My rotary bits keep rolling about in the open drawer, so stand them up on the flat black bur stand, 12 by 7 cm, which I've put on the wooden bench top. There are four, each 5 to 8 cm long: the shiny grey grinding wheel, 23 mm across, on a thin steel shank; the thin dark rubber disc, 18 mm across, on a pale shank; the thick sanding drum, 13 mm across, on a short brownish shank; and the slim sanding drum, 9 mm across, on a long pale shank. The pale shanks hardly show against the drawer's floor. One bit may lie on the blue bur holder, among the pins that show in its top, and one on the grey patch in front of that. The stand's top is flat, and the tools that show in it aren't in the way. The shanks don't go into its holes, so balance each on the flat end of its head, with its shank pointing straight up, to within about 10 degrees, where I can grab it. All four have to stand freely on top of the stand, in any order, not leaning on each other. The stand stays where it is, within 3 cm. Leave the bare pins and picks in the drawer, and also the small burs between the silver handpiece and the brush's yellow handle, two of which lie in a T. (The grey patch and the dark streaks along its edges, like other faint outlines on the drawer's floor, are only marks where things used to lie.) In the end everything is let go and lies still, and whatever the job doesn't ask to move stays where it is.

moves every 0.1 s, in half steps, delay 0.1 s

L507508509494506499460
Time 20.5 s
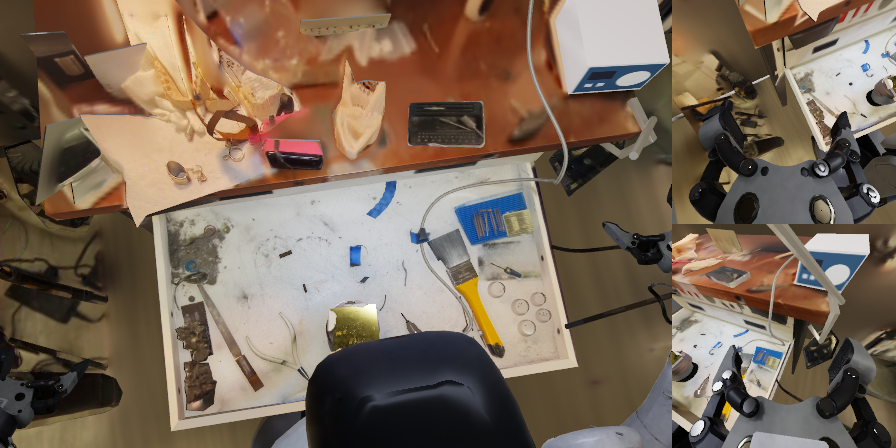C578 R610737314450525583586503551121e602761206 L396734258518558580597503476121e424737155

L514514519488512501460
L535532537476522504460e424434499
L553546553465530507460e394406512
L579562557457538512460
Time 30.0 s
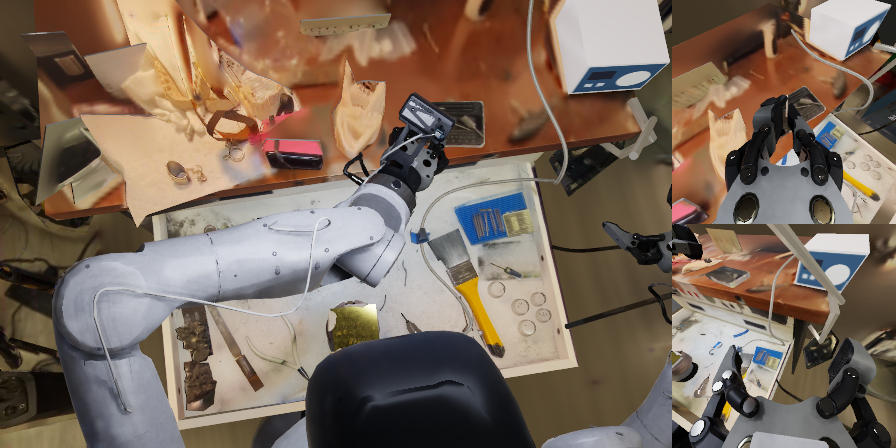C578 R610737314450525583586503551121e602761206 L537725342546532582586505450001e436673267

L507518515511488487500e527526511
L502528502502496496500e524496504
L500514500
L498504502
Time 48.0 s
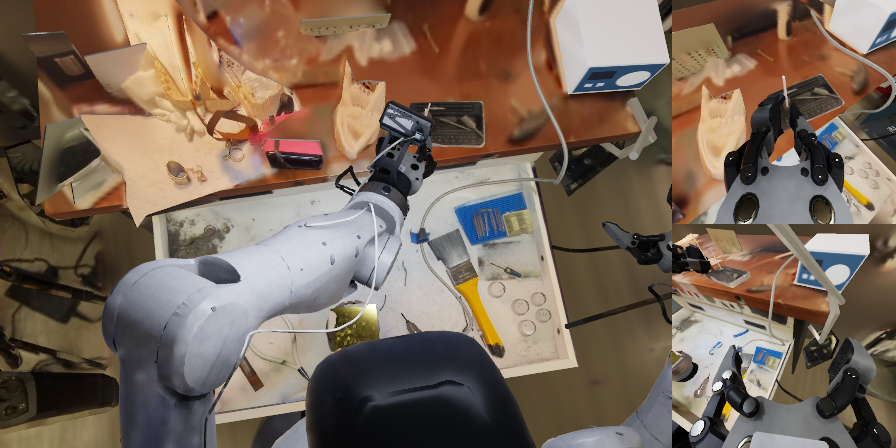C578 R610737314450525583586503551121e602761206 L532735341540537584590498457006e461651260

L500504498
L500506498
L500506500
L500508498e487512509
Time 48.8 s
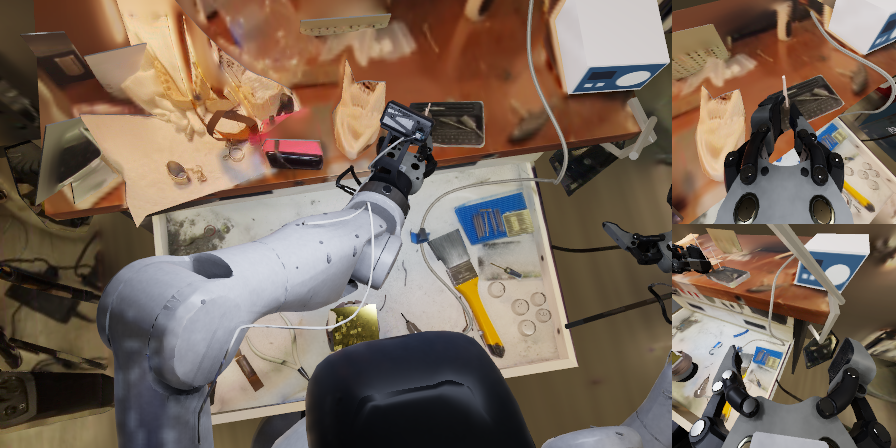C578 R610737314450525583586503551121e602761206 L533735342540537584590498457006e459653261

hold
hold
R484504505497496494460 L500502498500500500519
R467508507495492488460 L500502500500500500519
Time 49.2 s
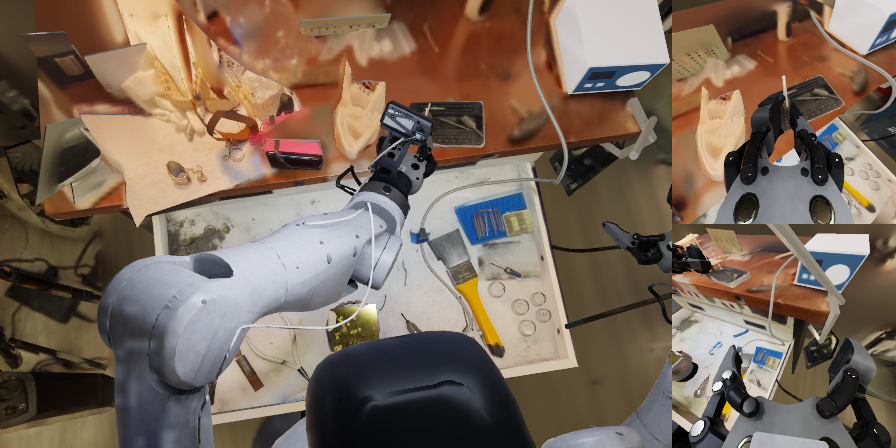C578 R610738314450526583586503551115e603760206 L533735342540537584590498457007e459653261

R433520512493484471460e537482487 L500502500500500500515
R408530516490476459460e551474491
R386546512493466449460 L493492485
R382552513499460446462 L486484473
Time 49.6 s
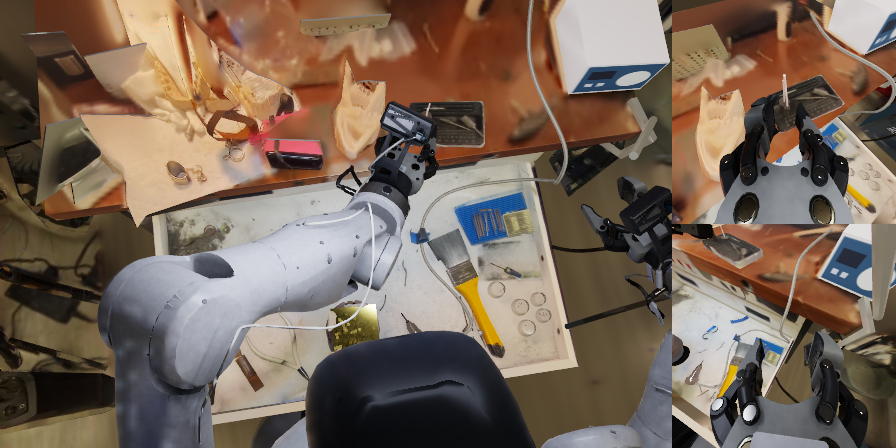C578 R597743317448542575578487561055e608757206 L533735341540537584590498457023e458652260

R388554512503456448478e544478526 L466462453502508500500e446462475
R397556511507454450491e549472531 L450446437504518498500e421448461
R415566506507454450500 L415440444506520497500
R425566509510454453500 L390442452508520499500
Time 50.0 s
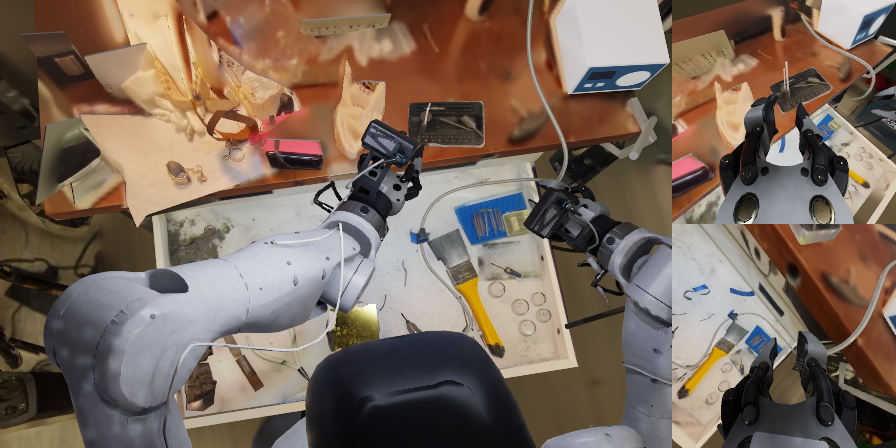C578 R576755319448560560546461579026e616753212 L525728331548535580586498449023e448645254

R443566511512454453500e589426540 L368452468508516501500
R457576504511452449500e586418548 L363460477506512501500e391476420
R474576502513454449500 L358472489504504502500e395490422
R480572500514454453500 L358478493502500502500
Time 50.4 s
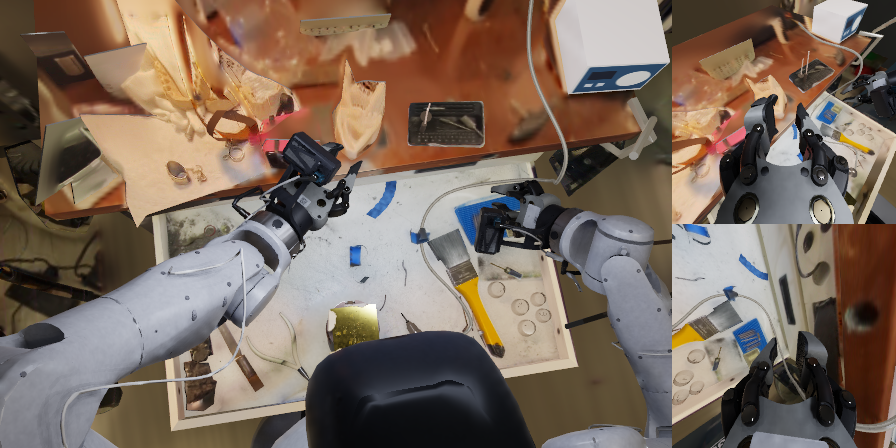C578 R566769321452572551503444583026e629742221 L501720323558532575579502438023e428637240

R488568497514454459500e544430548 L359490487
R499564494514456461500e544422548 L357496483500496504500
R515560493512458459500 L362504471498494502500e426518413
R515554493512460461500 L365506463496494502500e426526407
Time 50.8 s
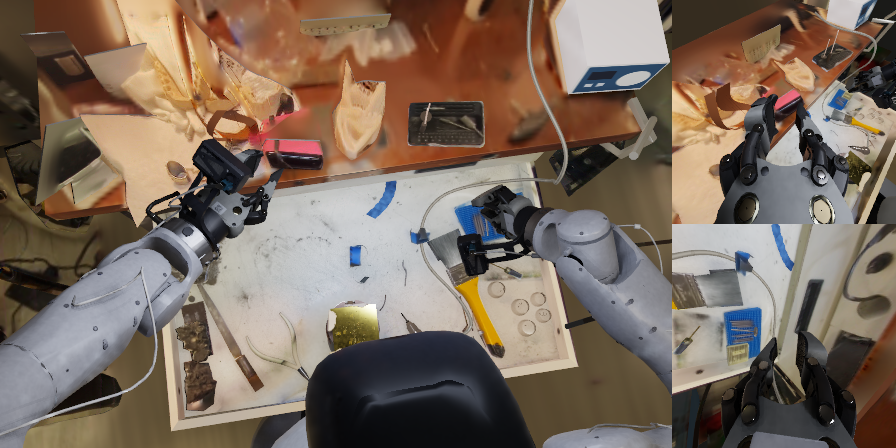C578 R564782321459580545460440570026e636730230 L473719319558534574578503438023e414637224

R514548495511460463500 L372508452494494497500
R515546491509460465500e507464535 L372508446496494498500
R515542493509460465500e505468535 L377508435498492496500
R519540494510458461500 L384508427498492496500e482512410
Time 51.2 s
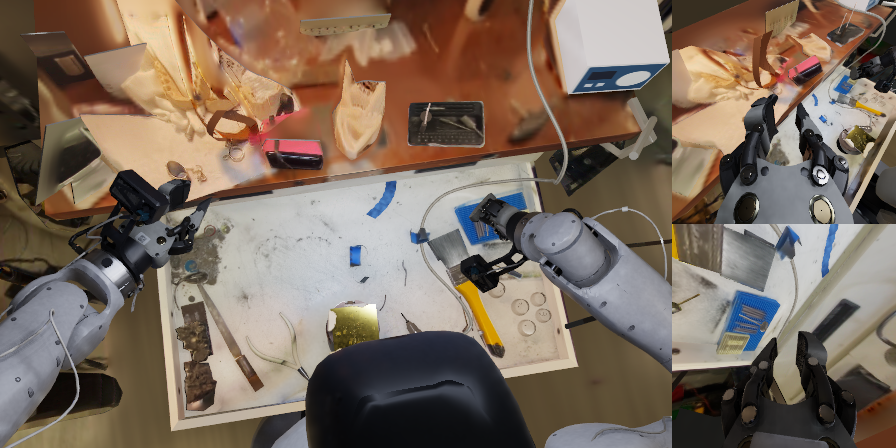C578 R566792319469586540428451548026e638724236 L448722308556537574580500439023e404640207

R515536491508456461500 L408508411498488496500e500500410
R513536489508454459500 L427504401500484496500
R513530493508454459500 L465504402498480498500
R511526493506456458500 L486504416500476500500
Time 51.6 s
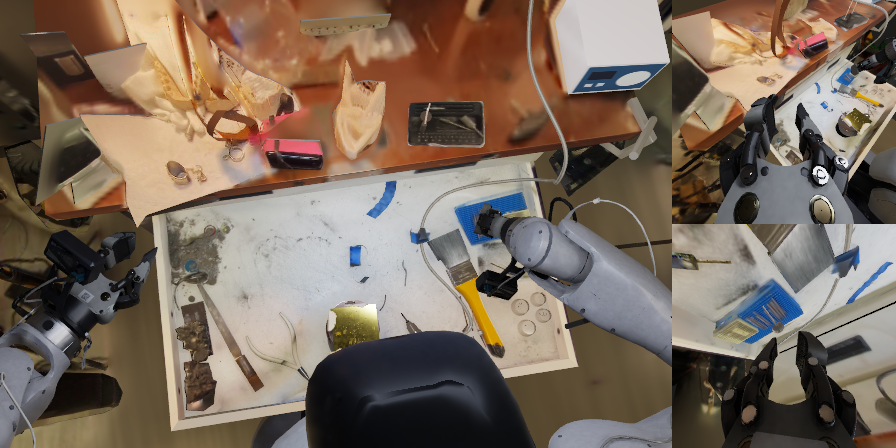C578 R570800318483591538405475518026e637720242 L431724290551537578584498446023e406639192

R508516497503464464500 L504500438500482500500
R506508501503472468500 L508498461500486500500
R507508511504484480500 L506496482502492502500
R501514512503494492500 L503498494
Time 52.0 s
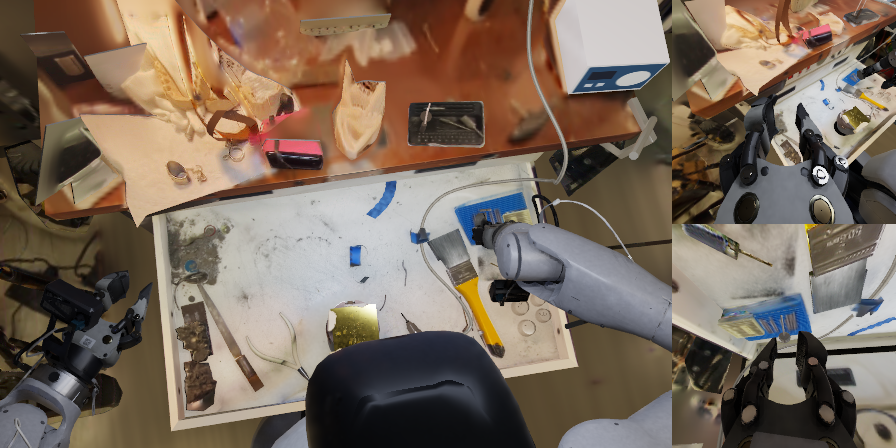C578 R572804316496593537400498495026e635715251 L431724279541537584590498457023e413633185

R500512504
R498506498e497492510
Re499490508
hold
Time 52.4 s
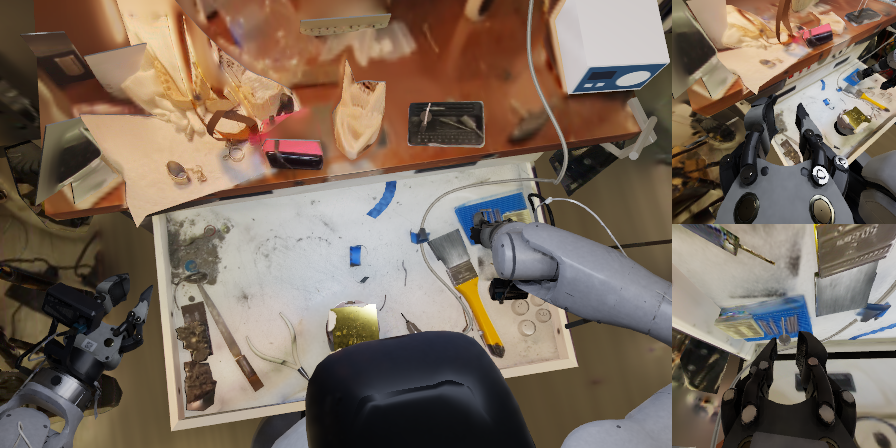C578 R572806317498593537400500494026e633714254 L431724278540537584591499458023e414633185

hold
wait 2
R502504502
R504510502500498500500
R506514503
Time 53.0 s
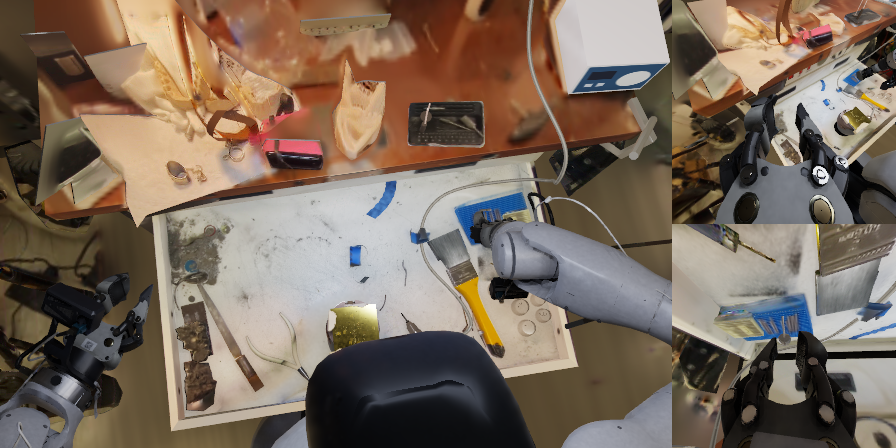C578 R572806317497593538400500493026e633713255 L431724278540537584591499458023e414633185

R506516501500498498500
R506514501e495484516
R504514500e494478518
R505506507502498498500
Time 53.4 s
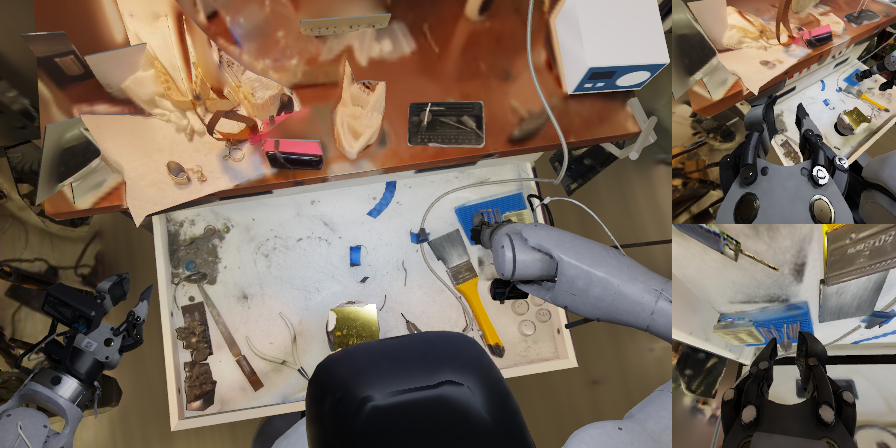C578 R573809317497593537400500492026e633713256 L431724278540537584591499458023e414633185

R502504504
R502506500
R502506500e495484514
R502508498e494480518
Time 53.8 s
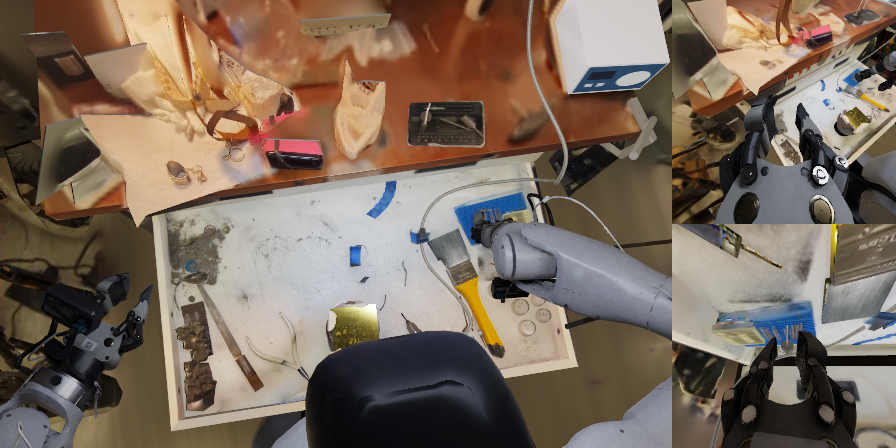C578 R573810318497592538400501492026e632711257 L431724278540537584591499458023e414633185

R502502504
R500500504
R500502502
R502504500
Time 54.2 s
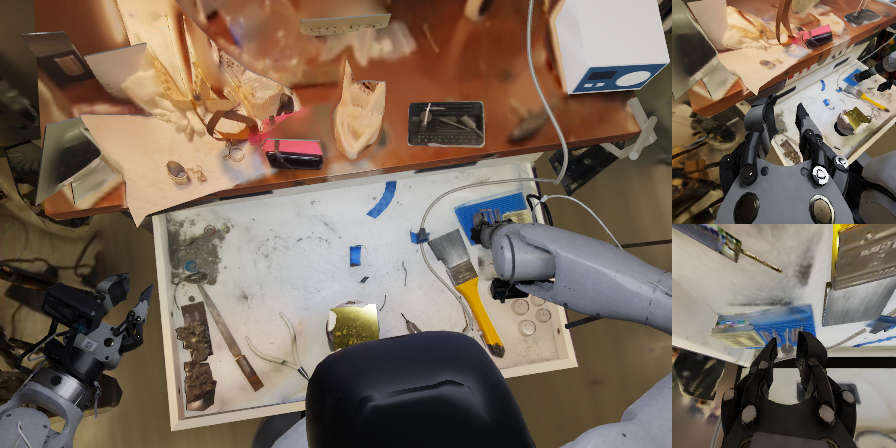C578 R573811318497592538400501491026e631709259 L431724278540537584591499458023e414633185

R502506500e493482513
R500506498e492480517
R502500504
R502502502
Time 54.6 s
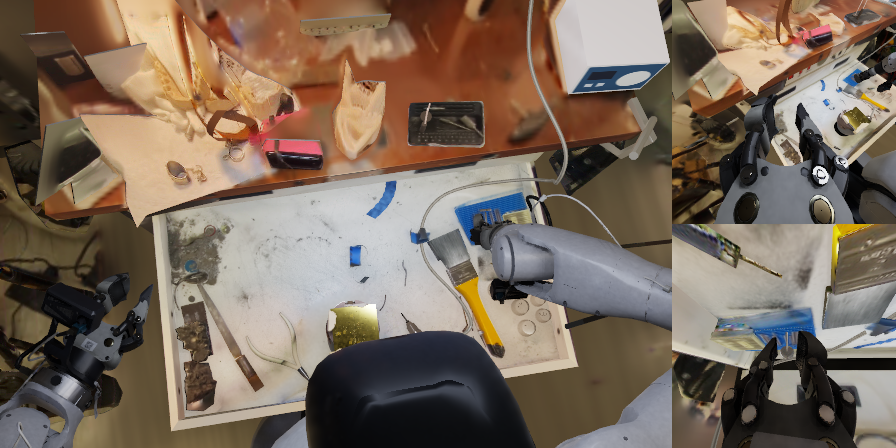C578 R573812318497592538400501491026e630707261 L431724278540537584591499458023e414633185

R502504500
R500504500
R500506498e493488511
R502506498e493486511
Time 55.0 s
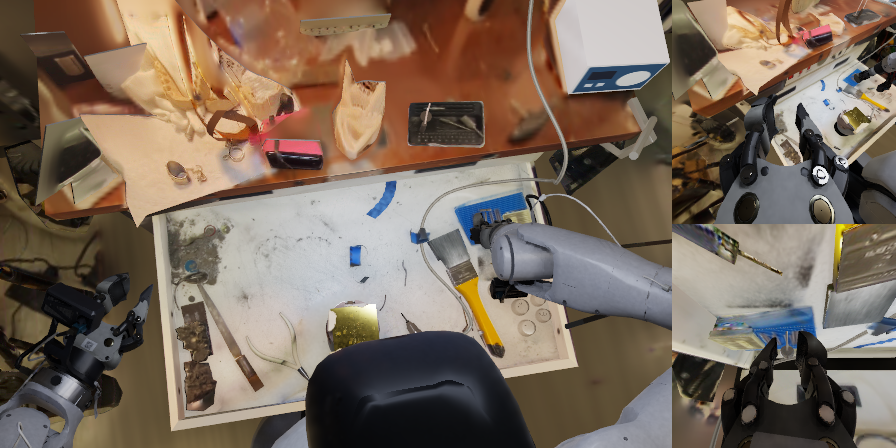C578 R573812318497592539400501492026e630707262 L431724278540537584591499458023e414633185

R500500500
hold
hold
hold
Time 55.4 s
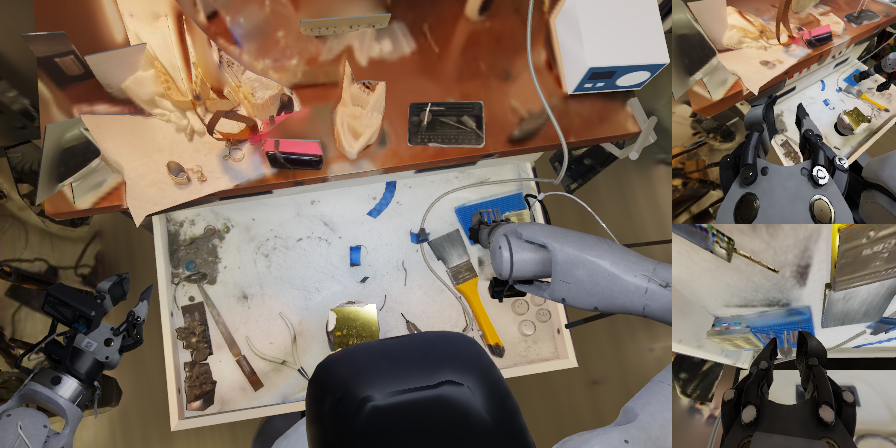C578 R572812318497592539400501491025e629705263 L431724278540537584591499458023e414633185

hold
R504500498500500500475
R508502497502500500475
R506502497502500500487
R502502496500500500488
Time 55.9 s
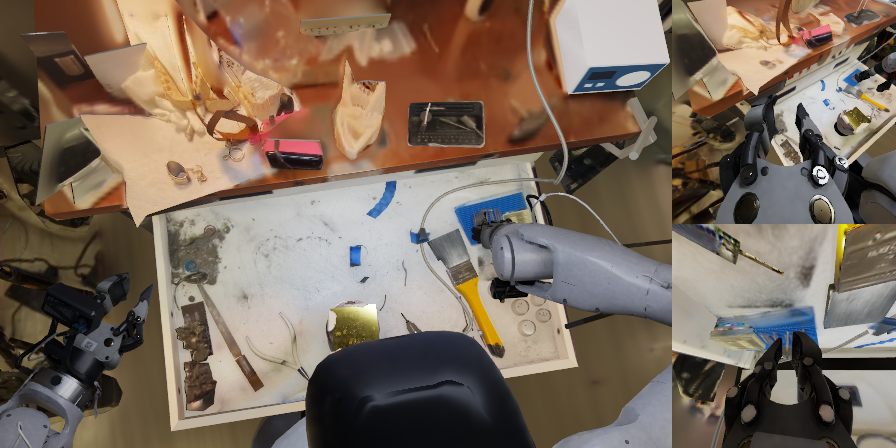C578 R573812318497592539400501491012e629705263 L431724278540537584591499458023e414633185

R500502496500500500488
R500502498500500500488
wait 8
R500486498
R500470498
R494438503494510518490
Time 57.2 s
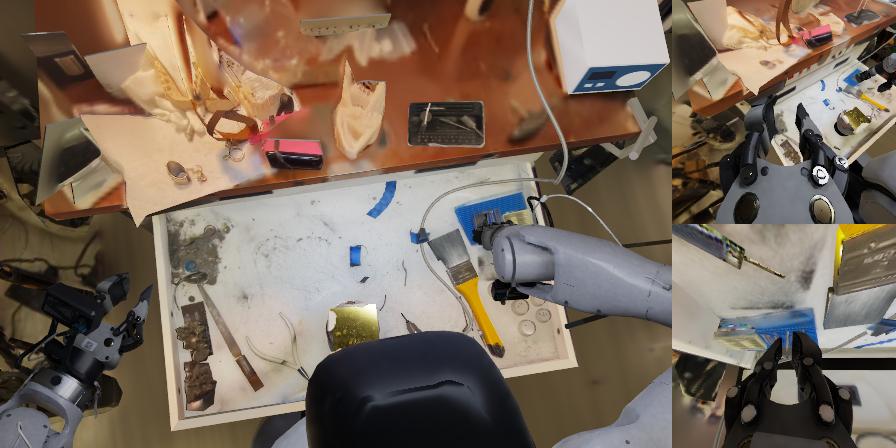C578 R574811317498592538400501491012e631704261 L431724278540537584591499458023e414633185

R489416505491522533490
R483398510490534543490
R475396508488538547490
R471394509485538549490
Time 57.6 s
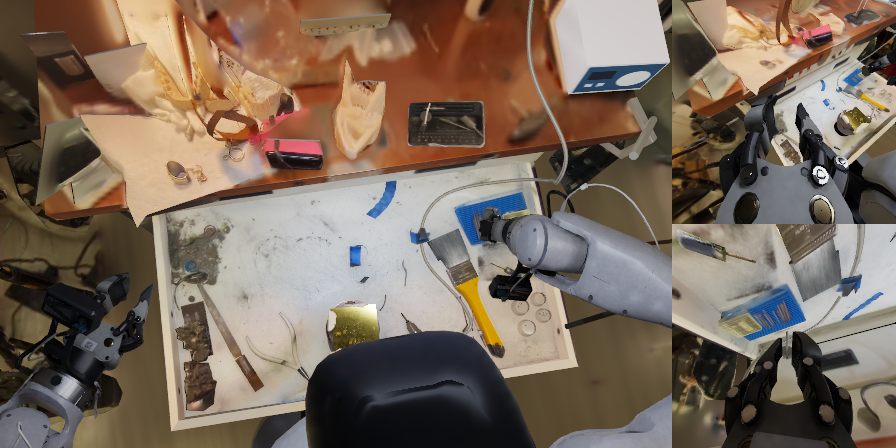C578 R570796316481593531403477510012e637700253 L431724278540537584591499458023e414633185

R471396511485538549490
R473396512486538547490
R477396512484538547490
R479396512484538547490
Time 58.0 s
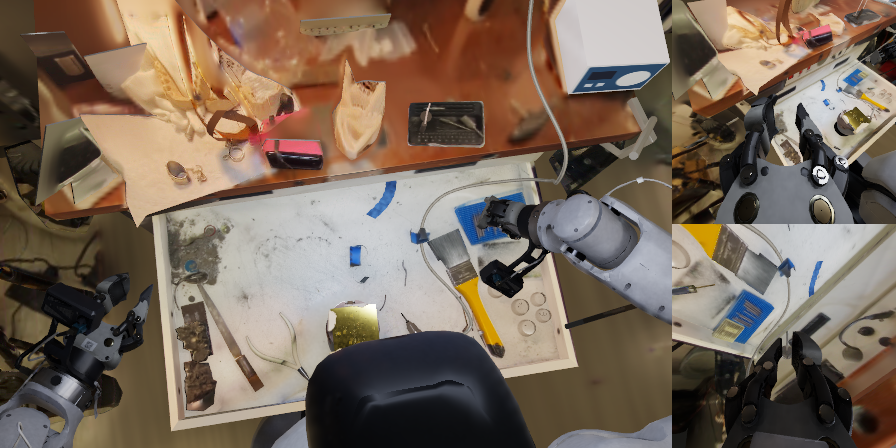C578 R564776315457586526423450540012e642699243 L431724278540537584591499458023e414633185

R481396514484538547490
R481398514482536547490
R482400516482534547490
R484404521482534547490
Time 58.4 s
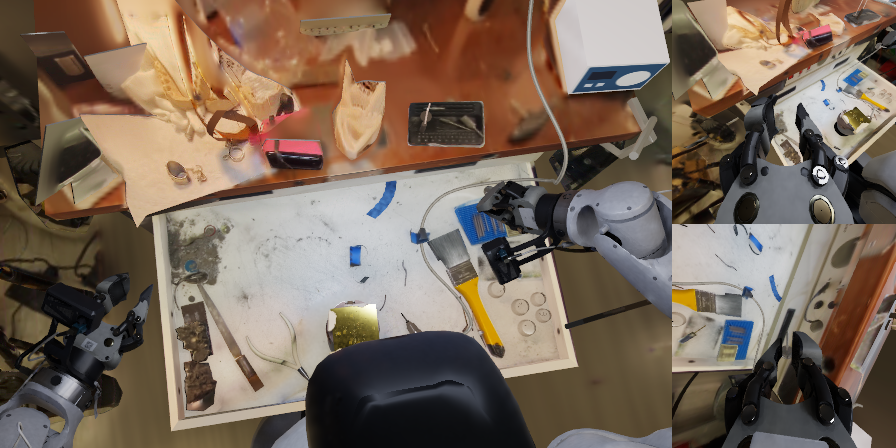C578 R558757316436572528458437566012e644698236 L431724278540537584591499458024e414633185

R483408527480534546490
R482420539478534546490
R481430549478534546490
R481444558476536544490
